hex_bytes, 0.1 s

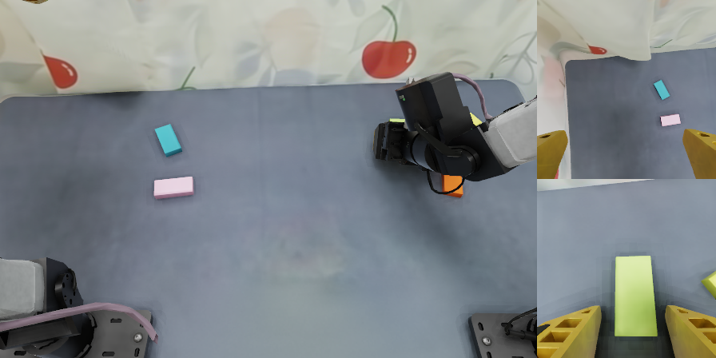R 242 522 437, 4 71 71, 100 0 -5, 52. L -292 215 376, -1 87 49, 100 1 1, 94. Camera 537, 0 83 56, 100 -1 0

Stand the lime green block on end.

8008008008008008007E2800800800800800800000
